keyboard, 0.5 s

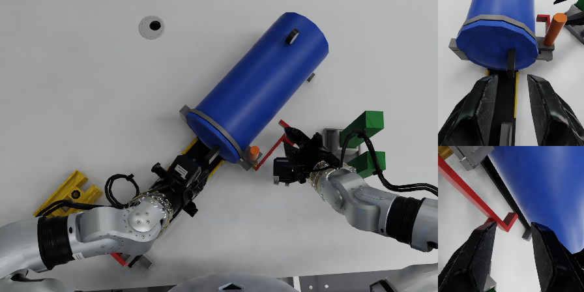R 130 732 184, -38 64 66, -8 -74 67, 32. L -36 676 119, 46 65 61, 80 0 -60, 27. Camera 839, 0 97 23, 100 0 0

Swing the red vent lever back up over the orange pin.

R> d16 f18 s22 i4 e13 j11 L> a1
